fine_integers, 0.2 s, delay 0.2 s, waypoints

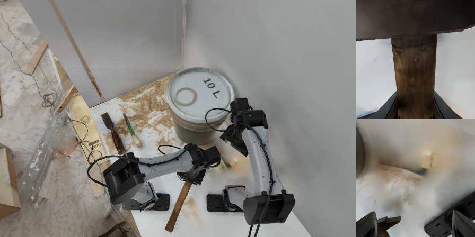R 187 -180 199, 10 -8 -99, -65 -76 0, 70. L 88 -8 68, -2 0 -100, -40 -92 1, 28. Camera -156 42 982, 51 1 -86, 2 -100 0
18734,-17994,19857,29038,-10674,1820,6995,8802,-750,6768,30702,-6435,-369,2833

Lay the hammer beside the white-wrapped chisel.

18711,-17954,19800,29019,-10706,1769,6978,10319,2945,9388,31151,-3684,-317,0
